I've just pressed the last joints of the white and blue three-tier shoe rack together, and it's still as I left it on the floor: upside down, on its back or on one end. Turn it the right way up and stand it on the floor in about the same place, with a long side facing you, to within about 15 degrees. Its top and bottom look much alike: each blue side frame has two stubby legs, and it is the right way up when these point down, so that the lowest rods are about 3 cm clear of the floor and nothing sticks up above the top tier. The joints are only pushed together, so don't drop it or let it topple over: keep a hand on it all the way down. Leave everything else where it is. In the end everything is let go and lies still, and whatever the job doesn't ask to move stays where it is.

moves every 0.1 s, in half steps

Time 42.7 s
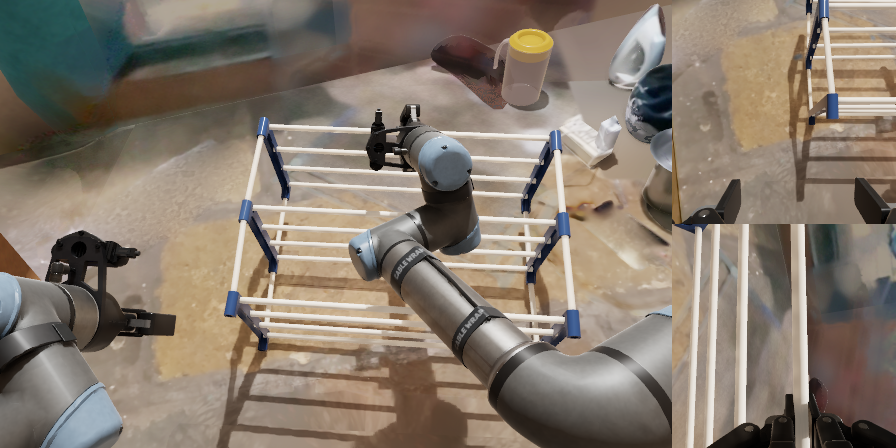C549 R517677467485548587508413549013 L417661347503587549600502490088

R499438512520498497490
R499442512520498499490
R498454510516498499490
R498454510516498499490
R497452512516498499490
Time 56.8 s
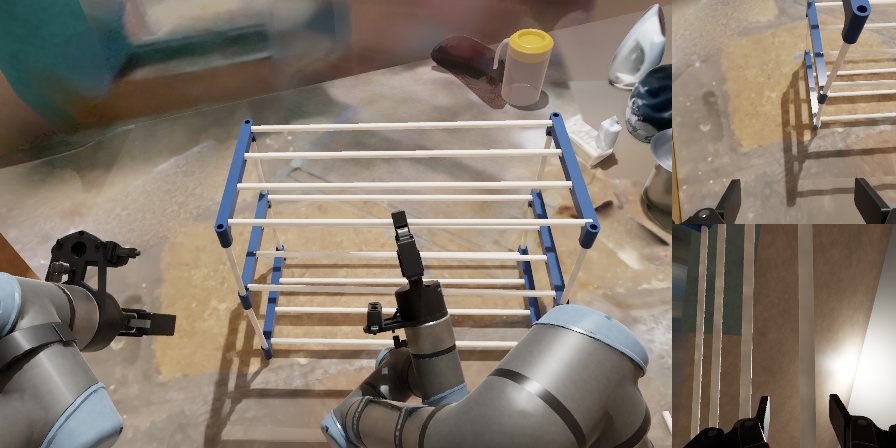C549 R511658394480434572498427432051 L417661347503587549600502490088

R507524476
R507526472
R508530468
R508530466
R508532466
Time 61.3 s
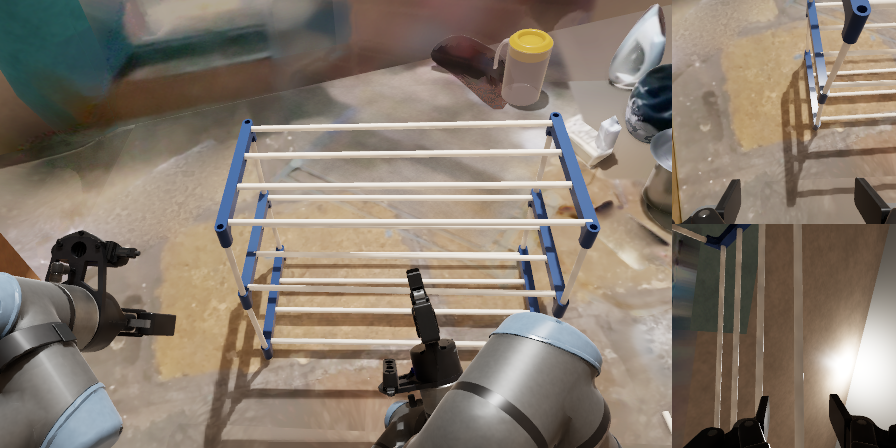C549 R516675376480434572498427432051 L417661347503587549600502490088

hold
hold
hold
hold
hold
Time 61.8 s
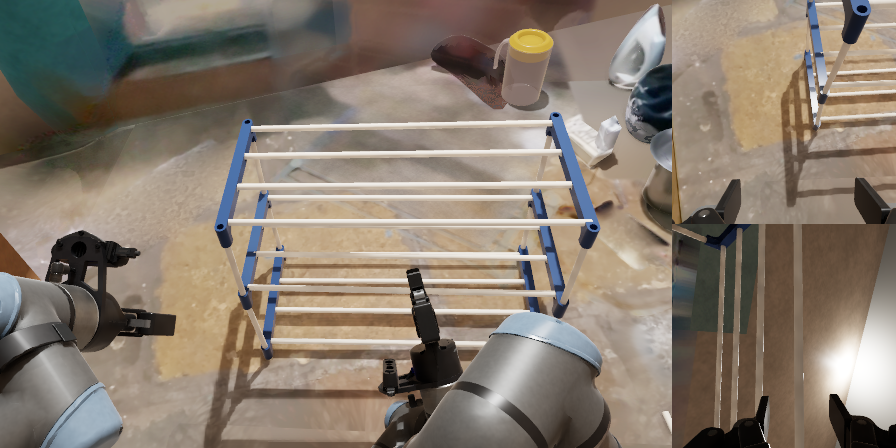C549 R516675376480434572498427432051 L417661347503587549600502490088

done
